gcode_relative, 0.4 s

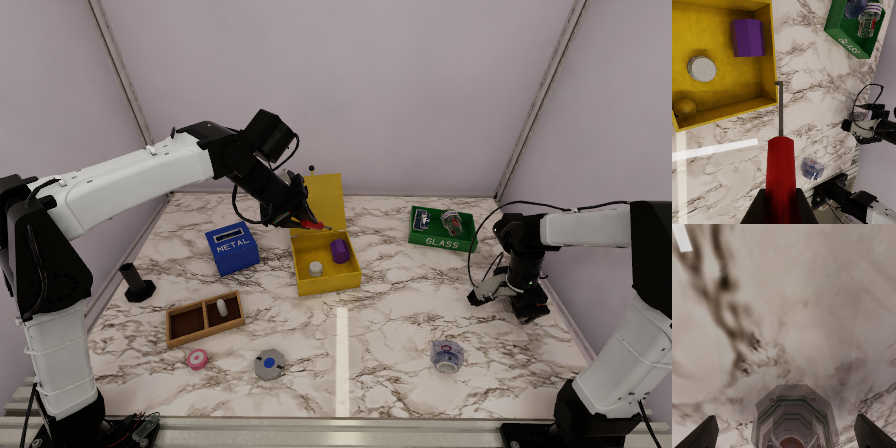R 282 -436 24, 1 -26 -96, 100 2 0, 84. L 329 50 231, 19 -58 -79, 13 -79 60, 18. Camera -163 4 643, 76 -1 -65, 0 -100 2

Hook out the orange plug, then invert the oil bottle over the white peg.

T1 G91 G1 X-0.4 Y0.6 Z-0.4 A0.1 B-0.1 C0.2 S0.0
T2 G91 G1 X-0.4 Y0.6 Z0.0 A-0.2 B0.1 C0.1 S0.0
